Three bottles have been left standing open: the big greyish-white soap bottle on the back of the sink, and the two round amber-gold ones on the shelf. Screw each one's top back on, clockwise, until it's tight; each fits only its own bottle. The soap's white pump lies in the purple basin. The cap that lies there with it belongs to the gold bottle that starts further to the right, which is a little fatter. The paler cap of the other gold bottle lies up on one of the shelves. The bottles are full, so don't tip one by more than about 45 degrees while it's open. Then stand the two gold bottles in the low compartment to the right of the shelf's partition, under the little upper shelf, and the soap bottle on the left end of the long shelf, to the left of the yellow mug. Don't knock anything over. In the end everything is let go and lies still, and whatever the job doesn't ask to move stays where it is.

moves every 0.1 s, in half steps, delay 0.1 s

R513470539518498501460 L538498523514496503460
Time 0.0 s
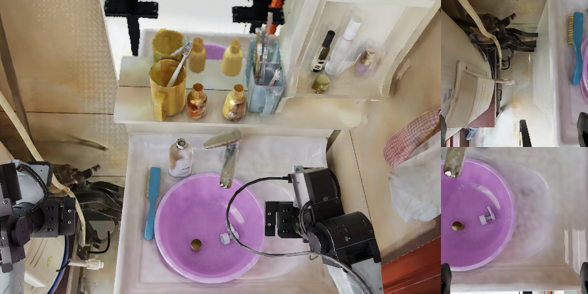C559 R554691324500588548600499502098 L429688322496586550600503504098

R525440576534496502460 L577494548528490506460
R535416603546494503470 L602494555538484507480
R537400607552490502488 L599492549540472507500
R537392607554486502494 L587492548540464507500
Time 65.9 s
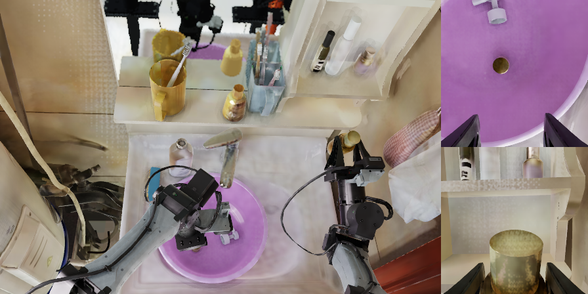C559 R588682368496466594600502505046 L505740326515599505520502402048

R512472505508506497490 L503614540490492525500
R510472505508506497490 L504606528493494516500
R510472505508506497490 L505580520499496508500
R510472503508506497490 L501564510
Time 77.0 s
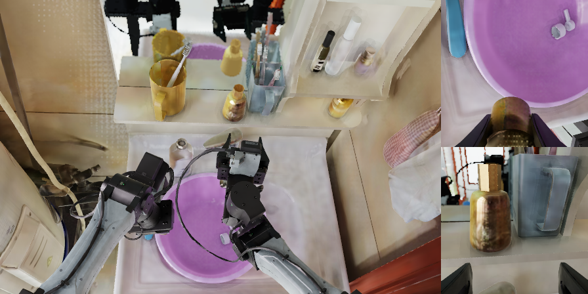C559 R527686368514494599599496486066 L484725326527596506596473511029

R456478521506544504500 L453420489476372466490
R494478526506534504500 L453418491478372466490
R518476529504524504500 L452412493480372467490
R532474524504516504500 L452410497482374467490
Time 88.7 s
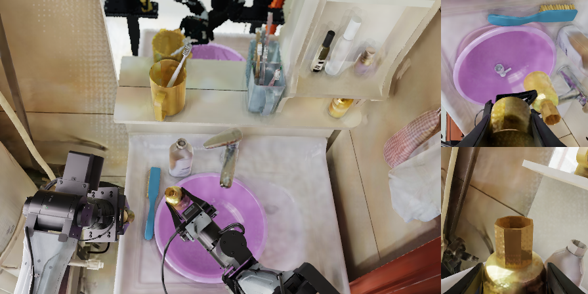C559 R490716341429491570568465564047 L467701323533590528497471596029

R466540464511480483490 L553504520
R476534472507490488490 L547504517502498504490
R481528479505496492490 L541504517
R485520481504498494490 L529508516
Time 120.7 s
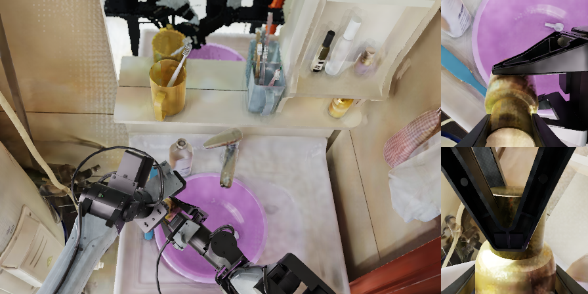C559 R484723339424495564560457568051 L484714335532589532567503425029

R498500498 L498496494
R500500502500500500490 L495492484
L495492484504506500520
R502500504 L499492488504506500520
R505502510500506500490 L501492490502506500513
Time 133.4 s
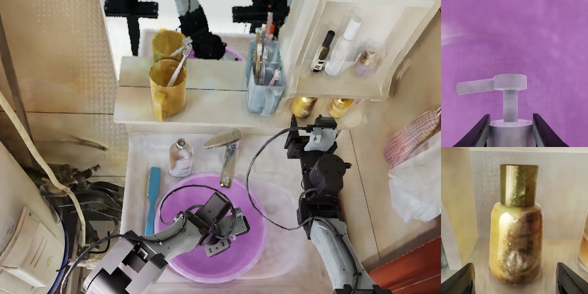C559 R567686382498495600600498502062 L526769334541590514537498407031

R472502388481474507500 L473346508525508482490
R451512398469456510490 L470372502540516475490
R437516403463444515490 L465400491548524471490
R431516405461438519500 L463426483554530470490
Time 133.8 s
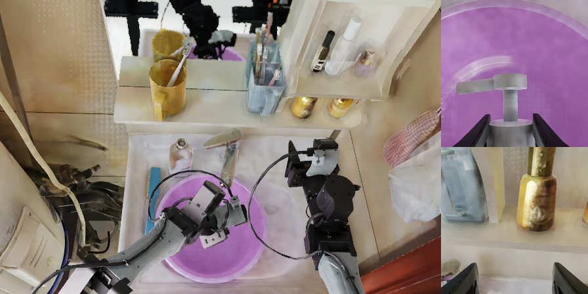C559 R562689365485513598599501515055 L524745336552580529534511407031

R424496408464436522500 L463436481558534470490
R420476408468434522500 L464438477562536470490
R420470406470434522500 L466438474562538470490
R422474406470432522500 L468440472564538470490
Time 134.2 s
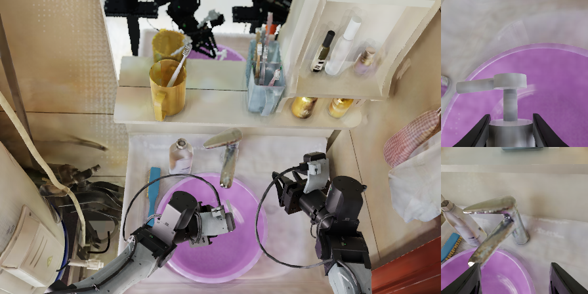C559 R550698348451543576587525542052 L520731337573549547526543413031

R424478408470432522500 L470442470564538470490
R426486417470434522500 L472450466552536478490
R427492421472436522500 L474454464541532483490
R428492439483444519500 L476454468529524490490
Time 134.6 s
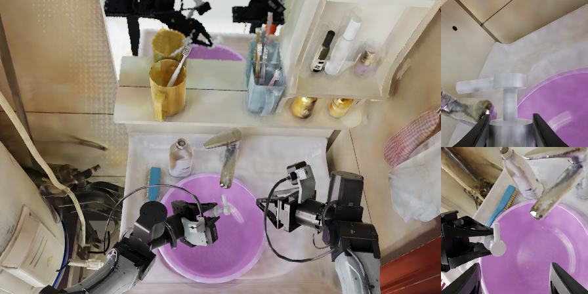C559 R541701334430555546571546553052 L517721337585522547524564427031

R427492455493452518500 L478460470516516495490
R431496477503470514500 L480466475508510499490
R438500494505482512500 L479470478504508498490
R446508498501492510500 L481478485
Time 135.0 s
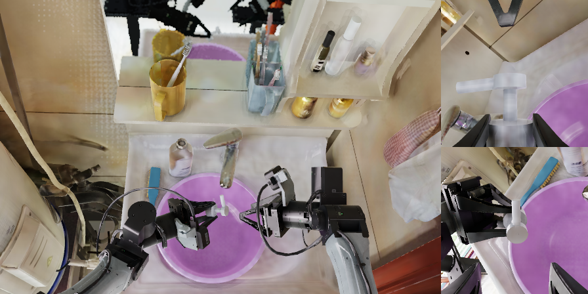C559 R530702329419553526555553564052 L515715334589515542521569431031

R454526493491498509500 L485482489
R467528492487502507500 L487482491
R478526492486504505500 L488484493
R488520493488504503500 L488484493
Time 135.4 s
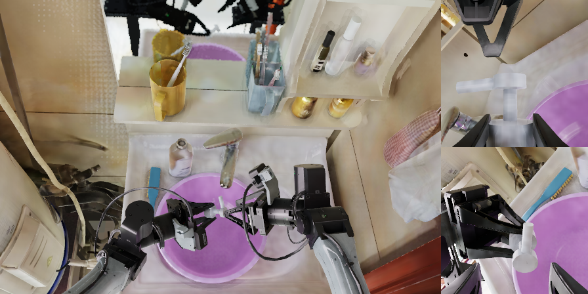C559 R523704330417550524551553568052 L515715333590515541520568430031

R492518493490504501500 L488484495506500500490
R497516492492502501500 L488484495506500500490
R499514492494502502500 L488482495506500500490
R499514492494502504500 L488482495506500498490
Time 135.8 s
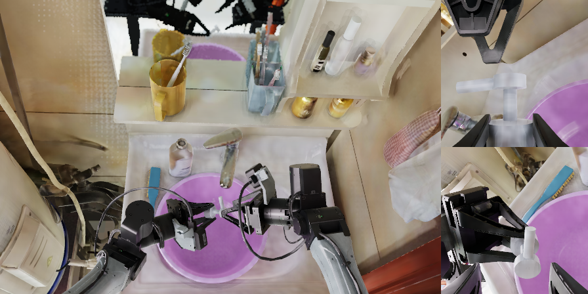C559 R522704331417551524552554566052 L515715333590516541520568430031

R499514490494502504500 L488480495508500499490
R501514490494500502500 L488480495506500498490
R501510490494500502500 L488480495506500498490
R499510490 L488480495508500499490
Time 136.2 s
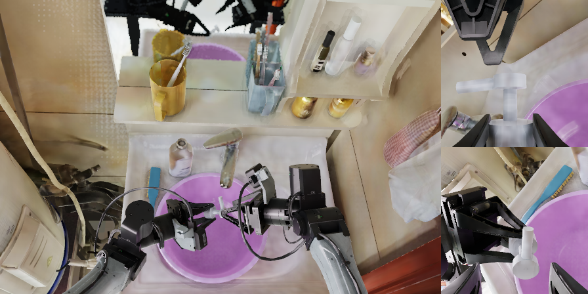C559 R522705331417551524552554566052 L515715333590516541520568430031

R499508490 L488480495508500499490
R499508490 L488482495506500498490
R501508490 L488482495506500498490
R501508490 L488480495508500499490
R501506490 L488482495508500499490
R501506490 L488482495506500498490
R501506490 L488482495506500498490
R501506490 L488482495506500498490
R501506490 L488482495506500498490
R499506490 L488482495506500498490
R501504492 L488482495506500498490
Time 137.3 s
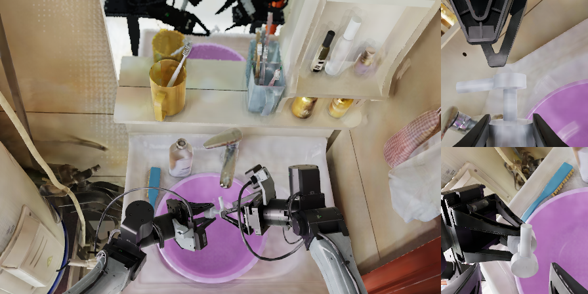C559 R522706330417551523553555565052 L515715333590515541520568430031

R498498494 L490486495
R498496496 L494496496
R498496496 L496504496
R498496494 L496506498
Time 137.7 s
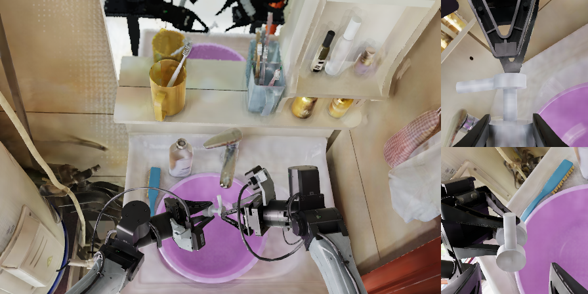C559 R522706330417552523553556564052 L514712333590513541521570432031

R498496494 L496506498
R498496496 L496506498
R498496496 L498508498
R498494496 L498508498
R490498499504502506490 L500504498502502502490
R482502503505504508490 L502500498502504500490
R484502497502504506495
R484500495498504504500
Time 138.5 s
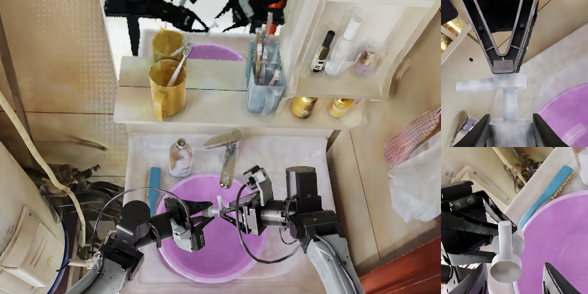C559 R520708331417549525552555565043 L514712333591513540520571432031

R486496499
R484500501502504502500
R490500499 L500502504
R490502499 L500502504
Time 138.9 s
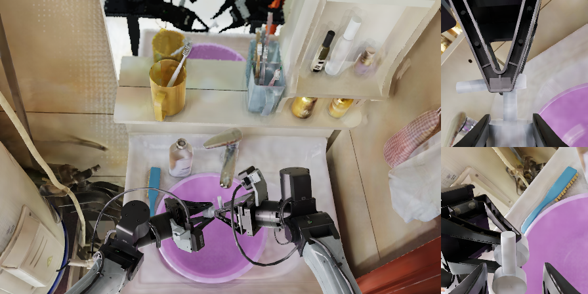C559 R517708331416548525552556565043 L514712332591513539519571432031

R490502501 L500502504
R492500501 L502502502
R494500500 L502502502
R496500500 L502502504
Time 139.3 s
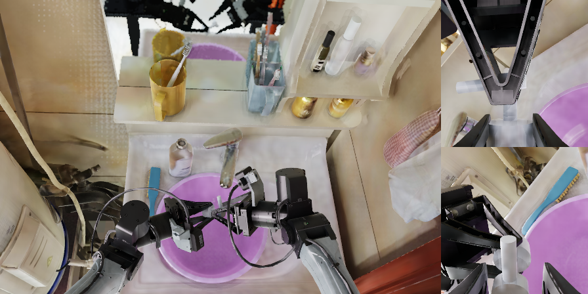C559 R516709332416548526552556564043 L514712332591512539520571432031

L502502502
L502502502
L502502502
L502502504
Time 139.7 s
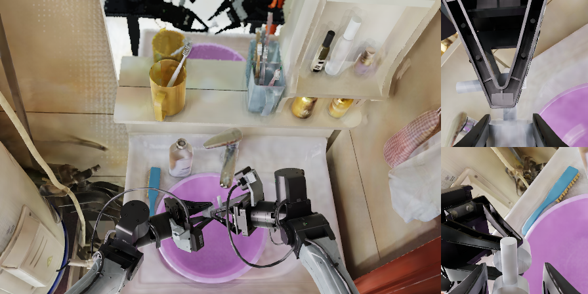C559 R515709332416548526552556564043 L514712332591512539520571432031

L502502504
L502502502
R500496500 L502502502
R500496500 L502502504
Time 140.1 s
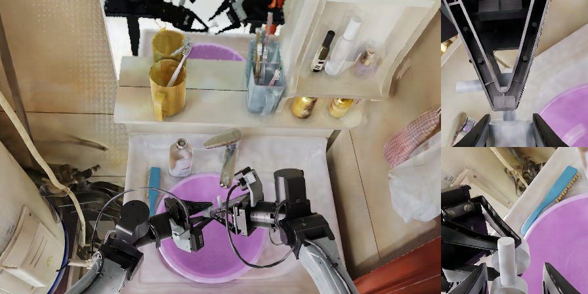C559 R515709332416548526553556564043 L514712332591512539520571432031

L502502502
L502502502
L502502502
L502502502
L502502504
L502502504
L502502502
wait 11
R500500496502500502467
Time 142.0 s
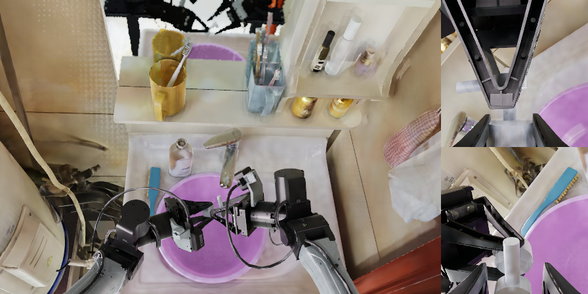C559 R515709332416548527553556564043 L514712333591513539519571432031

R500498494502500502467
R500500494498500500485
R500502496498500500488
R498500496498500500488
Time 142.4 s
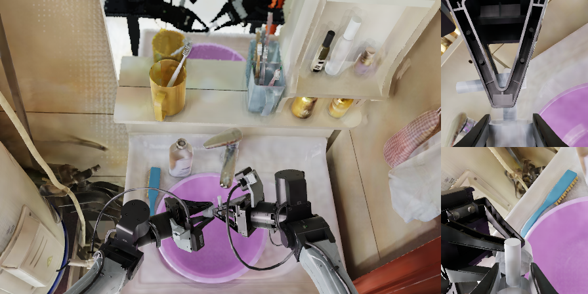C559 R515709332416547528553555565022 L514712333591513539519571433031

R498502496498500500488
R498502496 L500502500500502500522
R498502496 L500502498502504500522
R500502496 L500502496502504500514
hold
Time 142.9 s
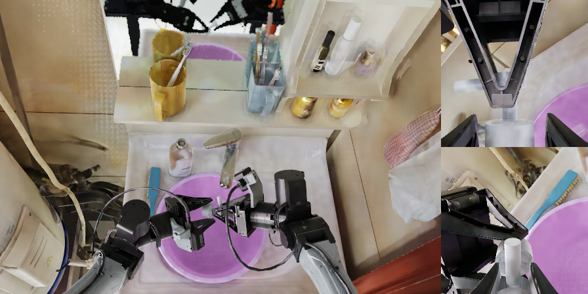C559 R515709331416547528552555565022 L514712333591513539519571433051

R500504498 L500500496
R500504498 L500502496
R502504498 L481502489
L461502481
R529486488505492492490 L446508476494494496500
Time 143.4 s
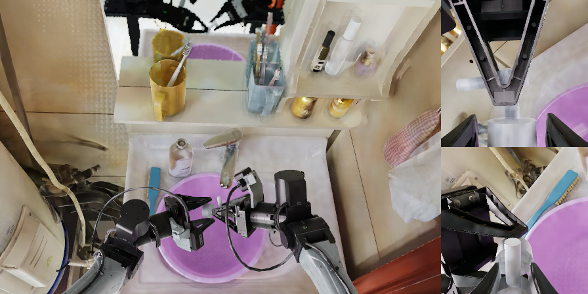C559 R515709331416547528552555565022 L513712333591512540520572433051

R560470476511482485490 L442514470489486489500
R563452482536462470490 L451522488477464478540
R550438498565442462490 L455526511466444468540
R531444508583422456490 L465546520453432463519
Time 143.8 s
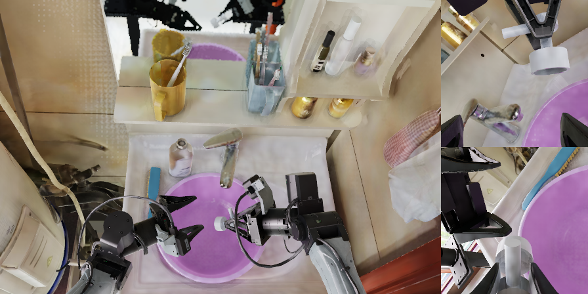C559 R523707324420558517552553567022 L505711331588506548531569435082

R533464512586416446490 L468554526445426458500
R537474513586414440490 L463556539445420454500
R537478513587412438490 L454560549447414452500
R537480509583410436490 L451568567457408453500
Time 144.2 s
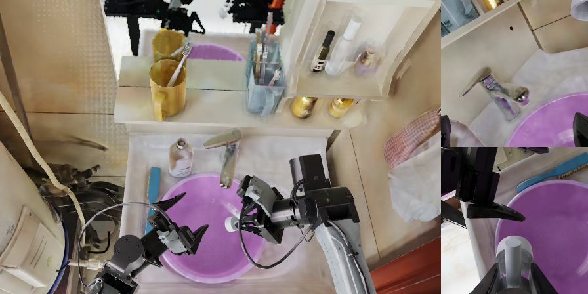C559 R528700321431572509527514595022 L504715335569501573564546438091

R538482507577412433490 L450568579467406454500
R540482505575414431490 L449566597475402456500
R540482505571414429490 L450548605485400457500
R542482503567418431490 L453532597493410461500
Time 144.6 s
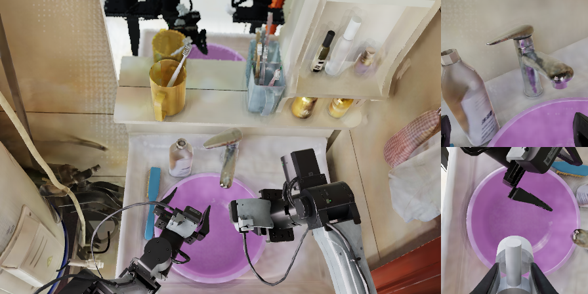C559 R532697319455588513475473593022 L501727351527504596594518473091

R544474501567422433490 L454528585496422466500
R540472501556438444490 L459518563498446476500
R534474502545452455490 L469514548497466486500
R525484510528472472490 L476508532499480492500
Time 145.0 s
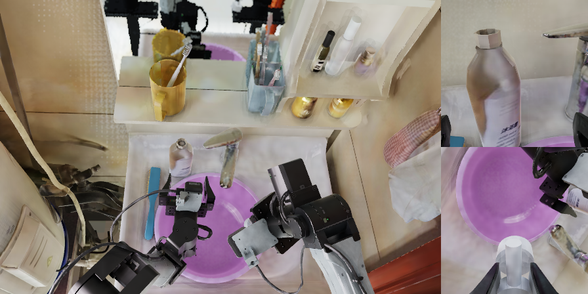C559 R536694317472592526440462570022 L498729363499504600600506501091

R517494511513484481490 L482508527498488496500
R511500509505492488490 L485512517496494500500
R505500508503496492490 L487514511
R503500508 L490512505
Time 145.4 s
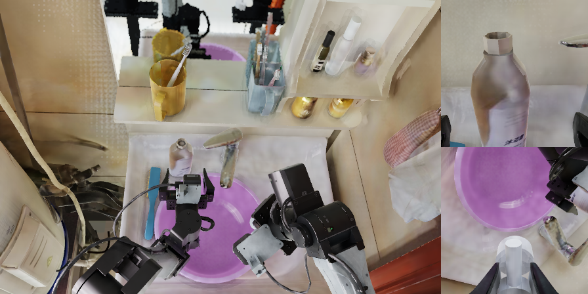C559 R538693318477592531431462561022 L496729367493503600600503507091

R504500506 L494512504
R502500506 L496512502
R502500506 L496512502
R502500506 L496512502
R502500506 L496512502
R502500506 L496512502
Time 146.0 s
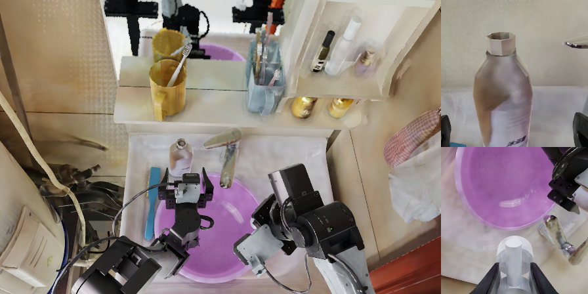C559 R538693318477592531431462561022 L496729368493503600600503507091

R502500506 L496510502
R500500506 L496508500
R500498504 L498504500
R500496502
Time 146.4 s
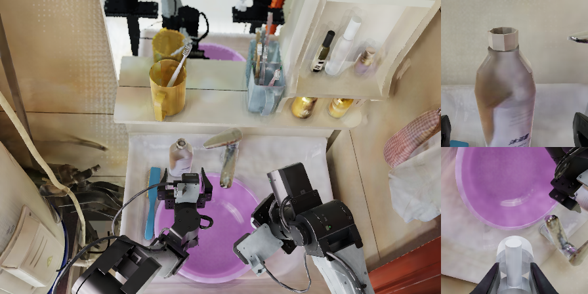C559 R539693319478593531430463561022 L495730368492504600600503508091

R500496502
R500496502
R500496502
R500496502
R500496502
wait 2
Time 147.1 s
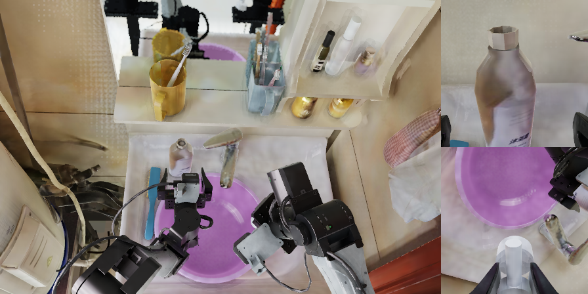C559 R539693319478592531430463561022 L495730368492505600600503508091

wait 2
L497506512506500500500
L494512526512500501500
L495516538514500503500
L499514544514502507500
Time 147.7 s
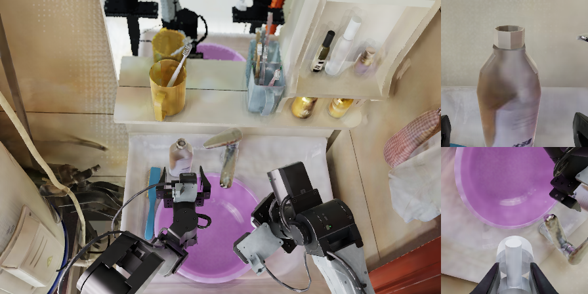C559 R539693319478592531430463561022 L493733371490500600600501510091

L505500544510504507500
L507494543508504507500
L508488531506504504500
L508492527504504504500
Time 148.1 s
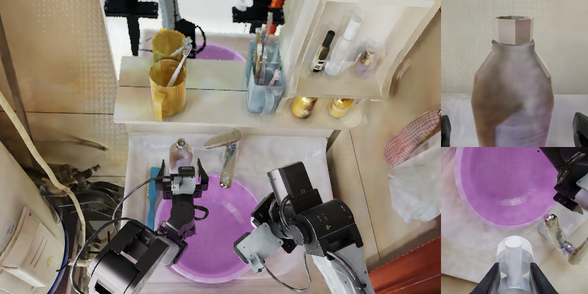C559 R539693319478592531430463561022 L493733378490495599600501510091

L508494525
L506496525
L507496521
L507496521
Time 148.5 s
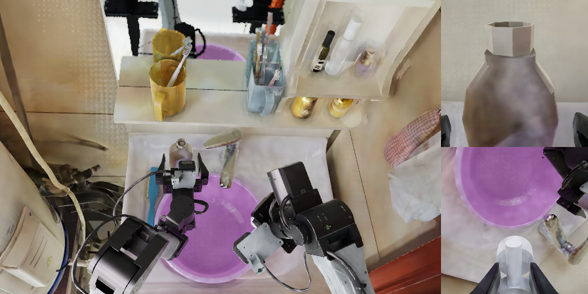C559 R539693319478592531430463561022 L493733381491495599600502509091

L507496521
L507496517
L505496512
L507498509
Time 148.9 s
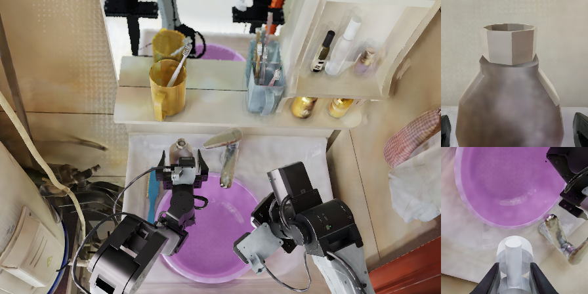C559 R539693319478592531430463561022 L492733383491495599600502509091

L508498507
L506498506
L506498504
L506498504
L506498504
L506498504
L506498504
